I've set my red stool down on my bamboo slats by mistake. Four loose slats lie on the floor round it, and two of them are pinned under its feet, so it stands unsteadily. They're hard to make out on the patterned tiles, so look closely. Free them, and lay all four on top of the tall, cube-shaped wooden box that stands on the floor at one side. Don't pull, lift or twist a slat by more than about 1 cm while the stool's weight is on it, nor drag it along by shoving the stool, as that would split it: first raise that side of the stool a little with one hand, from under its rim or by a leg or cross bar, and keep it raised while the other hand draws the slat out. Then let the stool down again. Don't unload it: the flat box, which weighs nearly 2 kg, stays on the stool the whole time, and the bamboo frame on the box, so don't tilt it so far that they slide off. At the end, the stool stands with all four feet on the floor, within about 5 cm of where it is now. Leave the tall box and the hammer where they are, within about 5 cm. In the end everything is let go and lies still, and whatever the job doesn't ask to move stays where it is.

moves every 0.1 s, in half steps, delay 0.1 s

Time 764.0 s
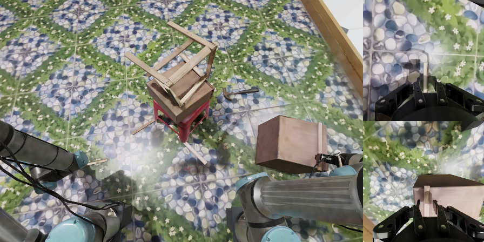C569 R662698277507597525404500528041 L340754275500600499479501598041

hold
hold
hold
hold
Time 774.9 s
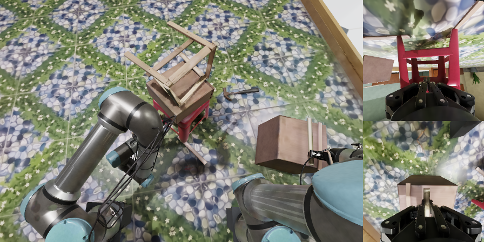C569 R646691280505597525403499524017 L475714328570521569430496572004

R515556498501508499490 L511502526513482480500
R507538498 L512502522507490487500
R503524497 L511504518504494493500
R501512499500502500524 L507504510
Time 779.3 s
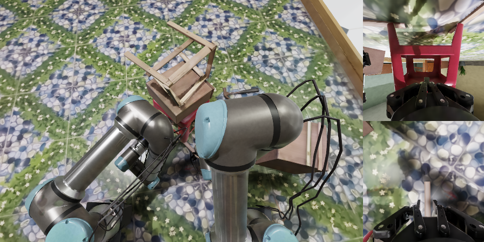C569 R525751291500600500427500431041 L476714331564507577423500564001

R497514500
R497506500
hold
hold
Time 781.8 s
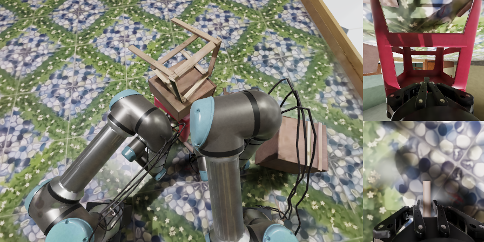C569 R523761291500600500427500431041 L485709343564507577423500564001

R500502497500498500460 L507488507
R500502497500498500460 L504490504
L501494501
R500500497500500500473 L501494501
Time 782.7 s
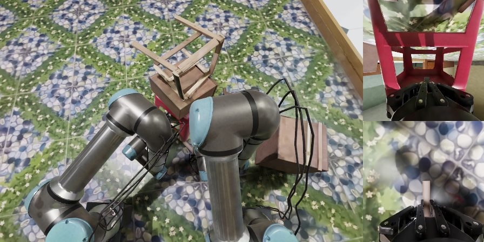C569 R523762290500600500428500431021 L486707344564507577423500564001

hold
hold
hold
hold
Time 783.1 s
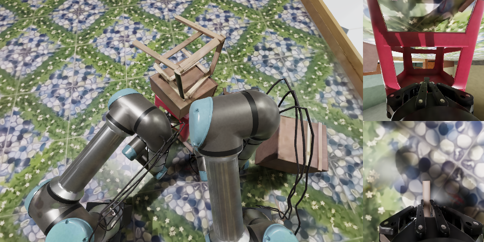C569 R523762290501600500428500430021 L486707344564507577423500564001

hold
hold
R514498488
R526496475
R553494445
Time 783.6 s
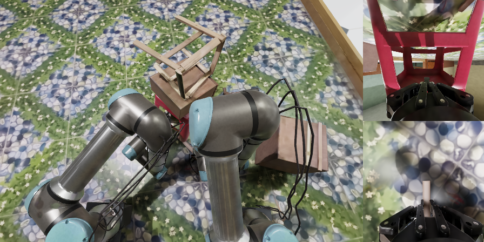C569 R523762290501600500428500430021 L486707344564507577423500564001

R577492422
R591486407
R599480398
R588448413
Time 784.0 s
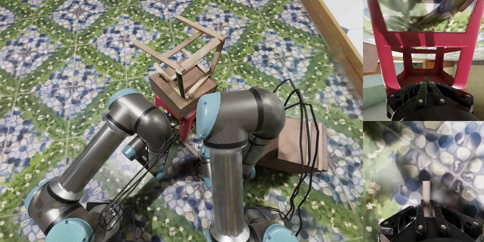C569 R531761282501600500428500430021 L486707344564507577423500564001

R579418429
R595394449494500495490 L497506497
R618380469490500491490 L495510493
R649378485484502485490 L491514489
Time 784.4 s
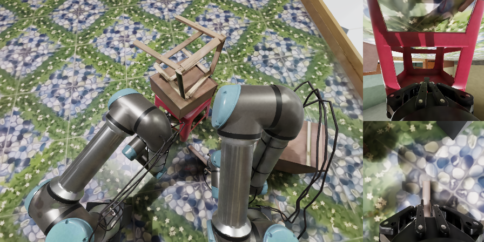C569 R542753273501600499428500430021 L486707344564507577423500564001

R674380494479504481490 L490516488
R686376502479512481490 L488518486
R690370506479522484490 L487520485
R683358513484538491490 L488520484
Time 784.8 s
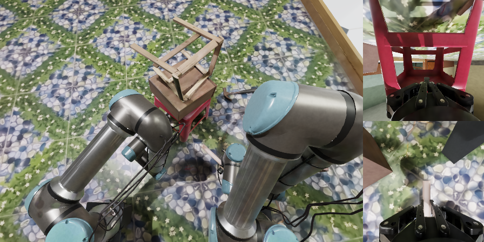C569 R561738272508599491427500432021 L485708342564507577423500564001

R674346521486554498490 L488520484
R651338530495572506490 L488520484
R630332535499586513490 L488520484
R618332540506596517490 L489524485
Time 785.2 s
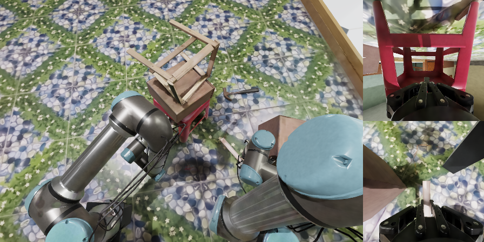C569 R582721274507598484415497448021 L483711341564507577423500564001

R614332545511602518490 L491528486
R631340547515600514490 L481526477
R649348550516596509490 L473528467
R675368546517584502490 L454526452495502506500
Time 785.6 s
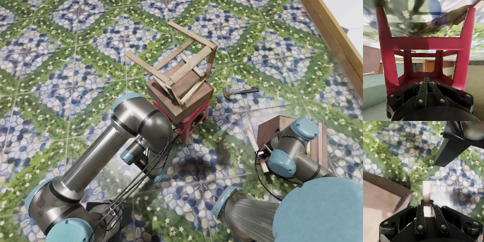C569 R596702280494599487401492486021 L482713339564506577423500564001

R694386545517574494490 L439524442491502513500
R698418538515558487490 L430532452480506528514
R698444532513546482490 L425540464471508541500
R665492524509532484490 L417552475459512557509
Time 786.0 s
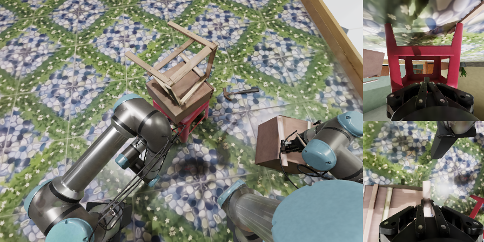C569 R618689285492600496402493517021 L475716333564512576424498565001

R637532517506522484490 L410558483451516569509
R594556510504514490490 L403560484445516575504
R560568506501508493490 L399560483441516576500
R534562504501506496490 L399550478439514572510
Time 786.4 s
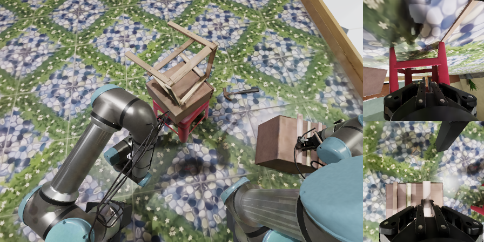C569 R635690288498600499404498527021 L465723332560542567429491570010

R518554501 L401538475438512565511
R508538500 L404524472439508558514
R504524498 L407514471440504551513
R503512500500500500520 L407514480441504549513
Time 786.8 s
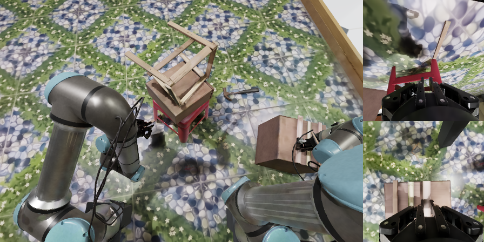C569 R638697288499600500404499529021 L454728330547573550435490576020

R501504499500500500520 L405518486444504549511
R501502499500500500520 L399528497444506552511
R501500499500500500520 L396536507444508555509
R501500499500500500514 L392556515446510556510
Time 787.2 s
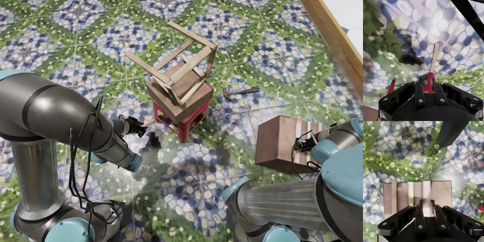C569 R638698288499600500404499529034 L442730329530590530438495578031

L390574519446512559508
L406600517455512549507
L423620513464510540506
L448618507474508528500
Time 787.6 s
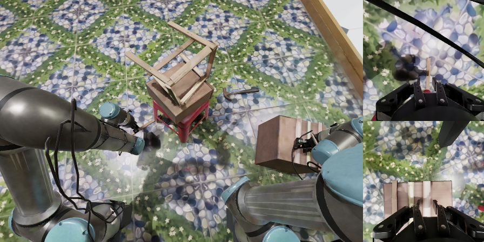C569 R638698288499600500404499529041 L430739331509599509442498582040

L468608503484504518500
L482576499491502510500
L490550499495500506500
L494528497
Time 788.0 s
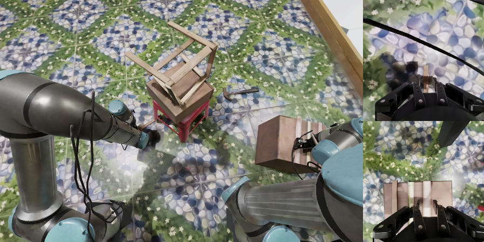C569 R638698288499600500404499529041 L425751332500600501444500583041

L497514497
L497508497
L499504499
L500504497
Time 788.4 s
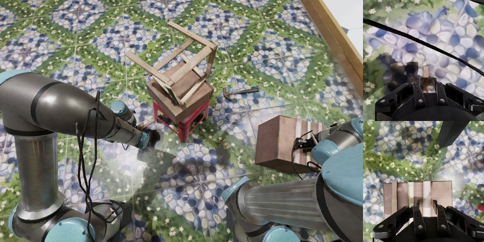C569 R638698288499600500404499529041 L425754332499600500444500583041

hold
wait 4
R500482500
R500462500
R487436505501500499500
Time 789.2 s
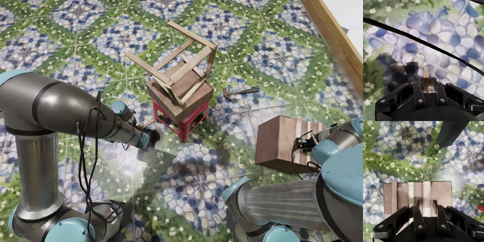C569 R638698288499600500404499529041 L425754332499600500444500583041

R476416508503500497500
R438428517508500494500
R408448524512500492500
R363480534518500489494
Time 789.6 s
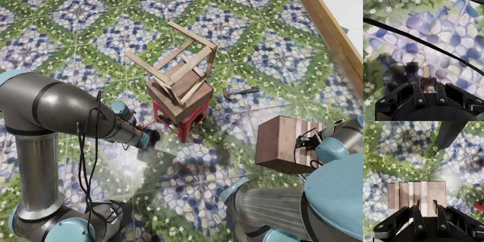C569 R635689289500600501404500529041 L425754332499600499444500583041

R328506537522500488494
R302524541526500486491
R288532542529500486491
R279538536531500487494
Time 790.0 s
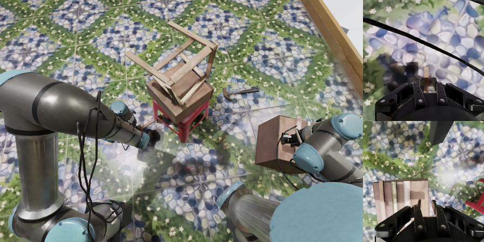C569 R616689294506599509404503529035 L425754332499600499444500583041

R275538535532498489494
R272538530535498489494
R270538526536496490495
R270540520538496491494
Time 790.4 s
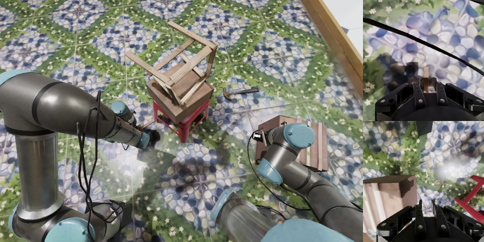C569 R590693299511597522404504529029 L425754332499600500444500583041

R270538514538496491495
R270538511539494493495
R268536507542494493495
R269536503544494494500
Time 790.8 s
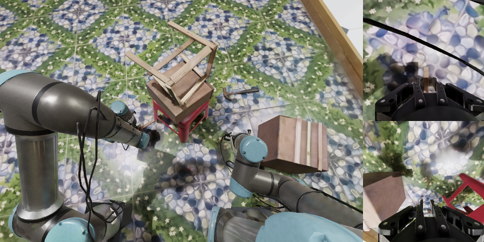C569 R562698302514592537404504527024 L425754332499600500444500583041

R268536499545492495500
R268536502548492495500
R267538503548490495500
R267540509551490495493
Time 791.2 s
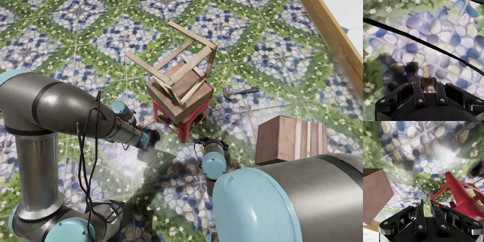C569 R535702302516583554403502525022 L425754332499600500444500583041

R267542514554488495493
R272546533561488493489
R276548547565486492489
R304552575570484491489
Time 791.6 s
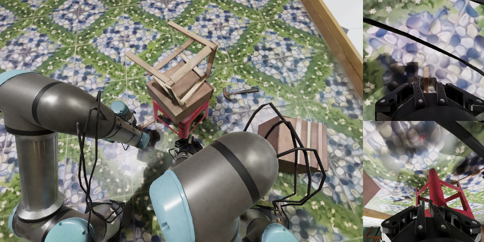C569 R507707305515569571402500521015 L425754332499600500444500583041

R330554599573482491489
R376552620569486490489
R418546634565490489489
R453536620552498491495
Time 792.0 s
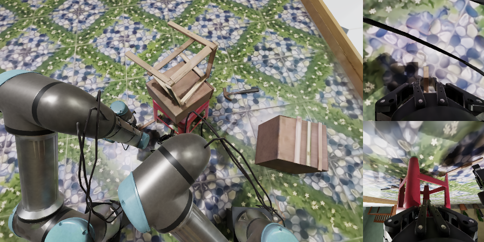C569 R485712317511544589401499513005 L425754332499600500444500583041

R473524603539504493500
R489514571525506496500
R496508545514506497500
R500506524507504498500
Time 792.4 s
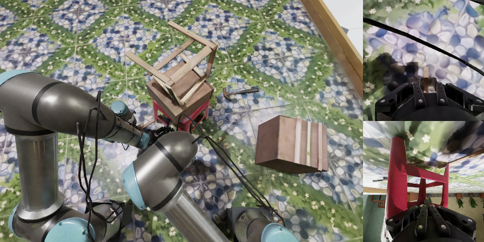C569 R480716330512527596401500513000 L425754332499600500444500583041

R502504513
R502504507
R503502503
hold
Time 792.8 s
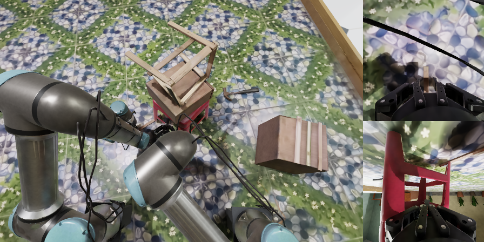C569 R480716332514525596401500514000 L425754332499600500444500583041

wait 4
R501500514503500500500
R504500528507502498500
R506498546510502498500
R507496558513502498500
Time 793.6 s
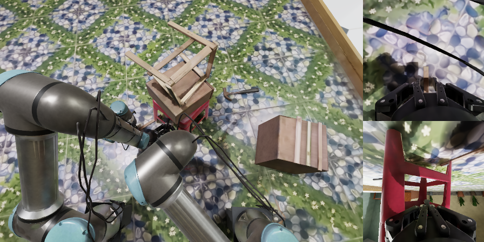C569 R481716334514524596401500515000 L425754332499600500444500583041

R506488549510502498500
R506480538507502498500
R505478527
R507476520
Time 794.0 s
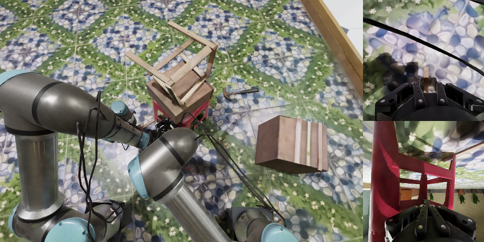C569 R482715339516520597401500516000 L425754332499600500444500583041

R506476517 L496512499
R506476517 L490526496501496499500
R508474515 L490540496
R508476515 L490548496
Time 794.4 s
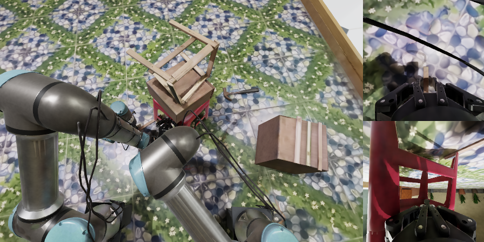C569 R483713341516519597401501516000 L424755332499600500444500583041

R508476515 L494546497
R508476515 L497538497
R508476515 L499526499
R508478515 L500516500
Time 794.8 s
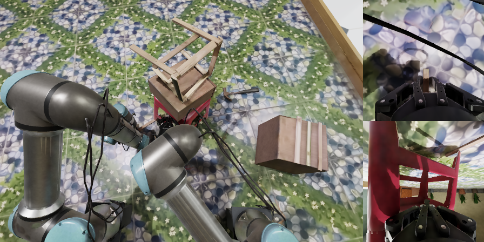C569 R484711343516519597401501516000 L424760331500600500443500582041

R505482513 L500508500499500499460
R503486508 L500502500499500499460
R500488506 L500500500499500499460
R500490503
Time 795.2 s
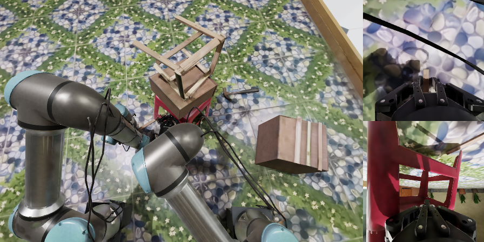C569 R485710344516519597401501516000 L423761331500600500443500582036

R500492503 L501500499500500500471
R499492501 L500498500500500500484
R499494501 L500498500500500500485
R499496501 L500498500500500500485
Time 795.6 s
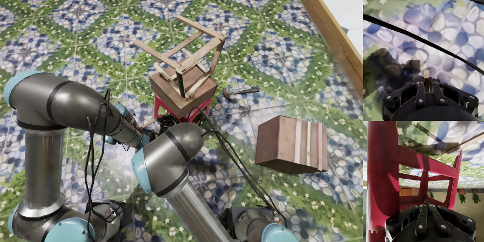C569 R485709344516519597401501516000 L423762331500600500443501582016

hold
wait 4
L488500492
L477498484
L450496465
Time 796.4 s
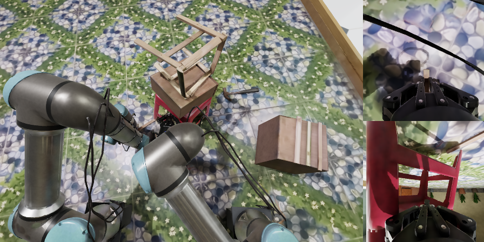C569 R485708344516519597401500516000 L423761331500600499443501582016

L428494451
L407494433
L391494424
L392484423
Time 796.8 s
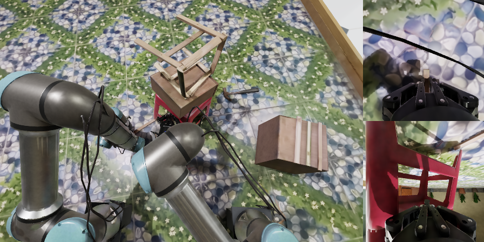C569 R485708344516519597401500516000 L416761326500600499443501582016

L398474428
R497506497 L418450441
R494510492 L437428456
R491514489 L458424469
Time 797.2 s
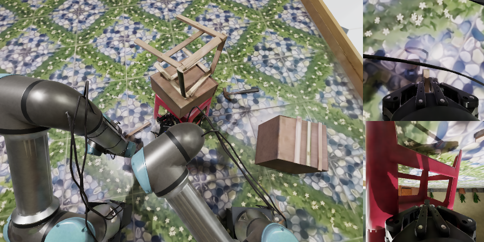C569 R485709344516519597401500516000 L404758317500600500443501582016

R488516486 L471428479
R488518486 L482448487
R488518486 L488466492
R488518486 L493482496
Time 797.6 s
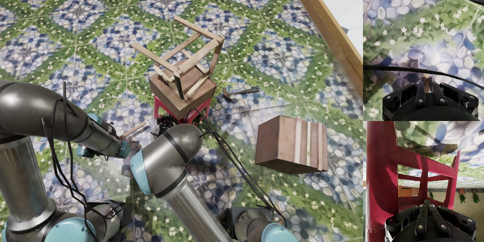C569 R484710343516519597401500516000 L399749314500600500443501582016

R488518484 L497492497
R488518484 L499496499
R488518484
R489520485
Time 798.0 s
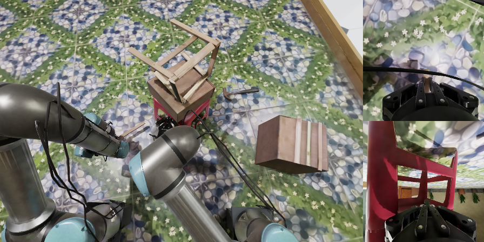C569 R483713341516519597401500516000 L399747314500600500443501582016

R488524486
R490524472497498500500
R493522458493494502500
R487512423479488502500
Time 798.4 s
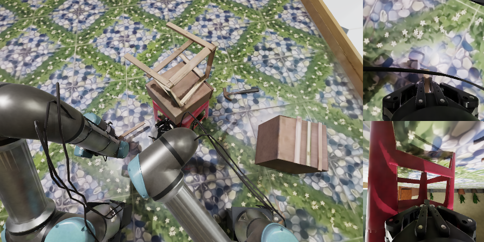C569 R481715339516519597401500516000 L399747314500600500443501582016

R484504390465484503500
R470490364445476501514
R464480347429470500507
R471478343418462498512
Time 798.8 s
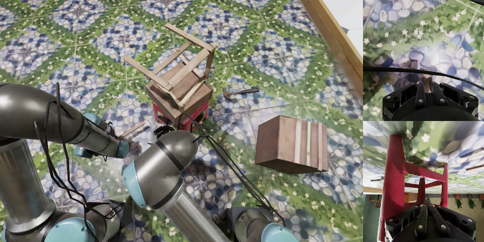C569 R479716329509532594400501509000 L399747314500600500443501582016

R482476342411456494512
R509482354412446493505 L514498494500504500490
R532486367413440491509 L529494486500510500490
R562492388420430492510 L562486470500520500490
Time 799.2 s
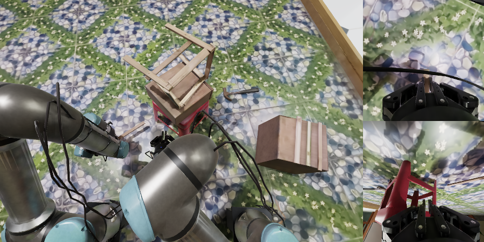C569 R476713312495562578401503490012 L399747314500600500443501582016

R584496406425424493509 L592476456500530500490
R603500432436420496508 L629466442500538500490
R617504452445418498507 L657458432500546500490
R625506471453420501506 L678454427500548497490
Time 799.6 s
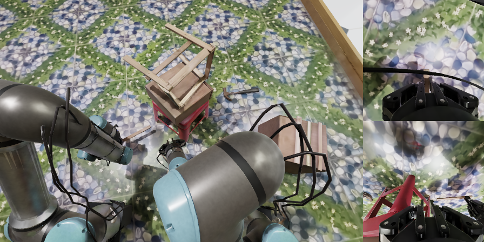C569 R485713301478584550408500460022 L409745309500600499452501588016

R628506485462422503505 L691450425500548497490
R633504491468424503505 L699448428500546497490
R636502494472424504505 L702446430500544500490
R644496491475424501506 L707446434500540500490
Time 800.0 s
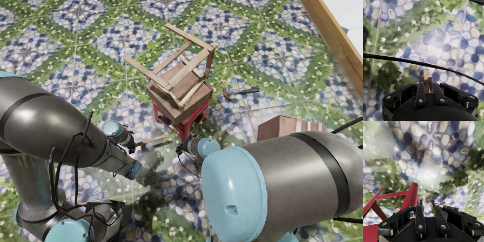C569 R501715299467591525426491433027 L431739301501600499471501596016

R651492486479422500506 L707446437500536500490
R662480477486420495509 L707446443500532500490
R673468468490418493509 L709446447500530500490
R679450450502420489512 L712444453500526500490
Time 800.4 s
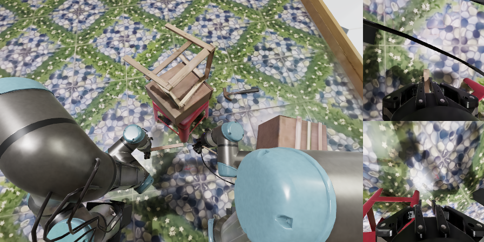C569 R519714298463593504451485414033 L456733294501600499486501599016

R683434434511422485511 L715444455500524500490
R662436426519432485511 L713444460501520501490
R641444420523442483510 L714444462501518501490
R602482430521456486506 L698448467501514501490
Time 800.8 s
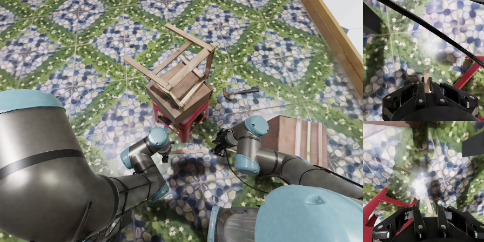C569 R540707292468595497480490403044 L481727289500600499496501600016

R568518443518466489506 L683452472501512501490
R536542460512478492500 L646460479501508501490
R514554475507486495500 L617468485
R504546484504492498500 L577476490
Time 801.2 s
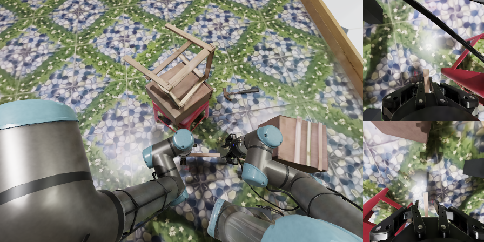C569 R550707285473596500495498400050 L503722285499600500502500600016

R498532490 L546486494
R497518492 L525492496
R497510494 L513496498
R497504494 L507498498
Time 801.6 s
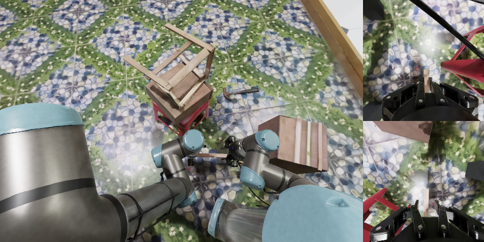C569 R551712284474597501497500400050 L510719285499600500503500600016

R498502496
R498502496
hold
hold
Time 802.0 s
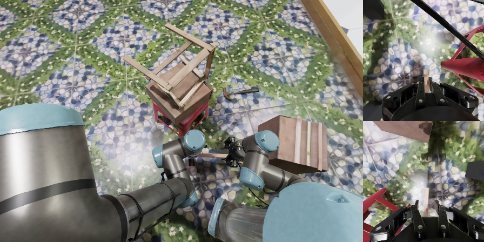C569 R550712284474596501497500400050 L511719284499600500503500600016

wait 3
R497508503
R494518503
R492532503
R489544503
